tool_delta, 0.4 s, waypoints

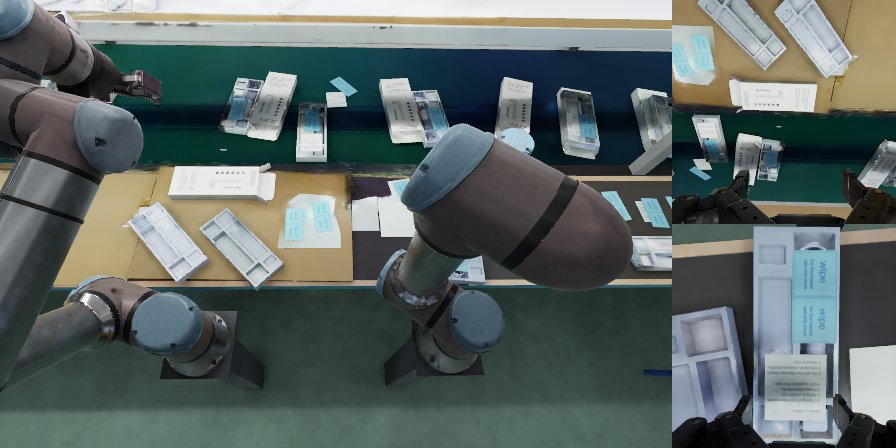R 396 881 526, 0 100 2, -100 0 8, 80. L -380 494 545, -1 86 50, -100 1 -4, 88. Camera 930, 2 87 49, 100 -2 0

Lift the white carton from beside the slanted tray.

R358439480504462511501
